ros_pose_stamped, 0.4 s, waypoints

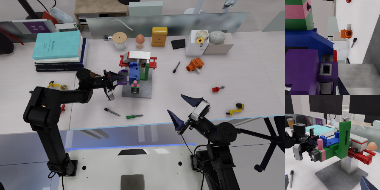R 220 -178 246, 71 71 1, 71 -71 -3, 86. L 407 46 127, 15 -99 -3, -1 3 -100, 31. Camera 32 -29 793, 39 -3 -92, -4 -100 1
right_pose: {position: {x: 0.2199, y: -0.1780, z: 0.2465}, orientation: {x: -0.656, y: -0.258, z: -0.651, w: 0.283}}
right_gripper: {position: 0.0858}
left_pose: {position: {x: 0.4066, y: 0.0463, z: 0.1268}, orientation: {x: -0.056, y: 0.716, z: -0.694, w: 0.050}}
left_gripper: {position: 0.0314}

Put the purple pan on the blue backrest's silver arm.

right_pose: {position: {x: 0.2205, y: -0.1785, z: 0.2457}, orientation: {x: -0.656, y: -0.259, z: -0.650, w: 0.283}}
right_gripper: {position: 0.0869}
left_pose: {position: {x: 0.4066, y: 0.0463, z: 0.1268}, orientation: {x: -0.056, y: 0.716, z: -0.695, w: 0.048}}
left_gripper: {position: 0.0418}
